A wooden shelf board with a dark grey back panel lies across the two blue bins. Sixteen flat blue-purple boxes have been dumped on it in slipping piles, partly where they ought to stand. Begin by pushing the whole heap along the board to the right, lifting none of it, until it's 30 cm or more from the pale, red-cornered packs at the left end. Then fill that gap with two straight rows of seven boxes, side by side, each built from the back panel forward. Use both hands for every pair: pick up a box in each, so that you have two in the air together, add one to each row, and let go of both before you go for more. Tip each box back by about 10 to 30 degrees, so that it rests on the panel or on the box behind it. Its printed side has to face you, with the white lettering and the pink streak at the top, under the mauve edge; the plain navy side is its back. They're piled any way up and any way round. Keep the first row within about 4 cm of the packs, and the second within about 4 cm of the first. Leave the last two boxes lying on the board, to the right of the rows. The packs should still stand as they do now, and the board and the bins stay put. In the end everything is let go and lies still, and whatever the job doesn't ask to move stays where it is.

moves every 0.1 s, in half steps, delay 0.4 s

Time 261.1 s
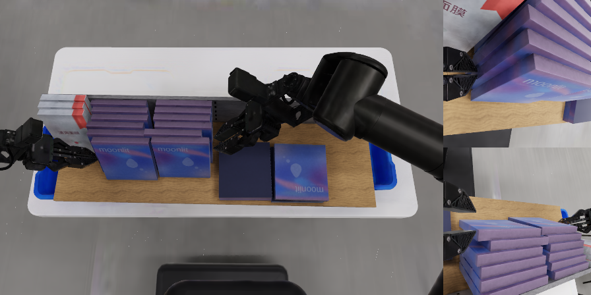C573 R496684311434574485503522597025e599623269 L413715312570571505514493401002e374637232

L505502495
L503502497
L503502497
L503502497
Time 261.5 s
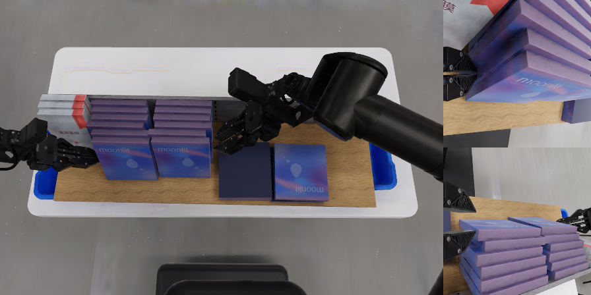C573 R496684311434574485503522597025e599623269 L415715312570571505514493401002e374636231

L503502497
L503502497
L501502496
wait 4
R506510508500516498540 L476488490
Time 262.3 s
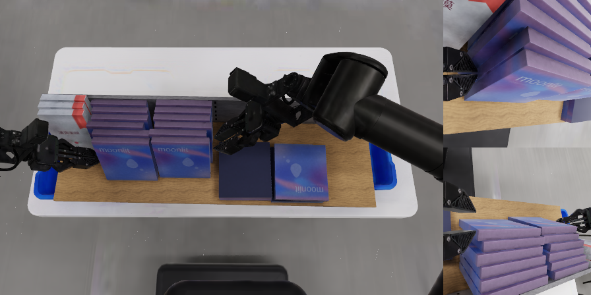C573 R496684311434574485503522597025e599623269 L416716311571571504514492401002e374636231

R512520517503532495540 L454476479
R515524514501536494536 L455466473502498500500
R512524511501534496518 L474462469503496497500
R512522511501532496508 L510458465504496493500
R508518508501528496500 L534458463504494493500
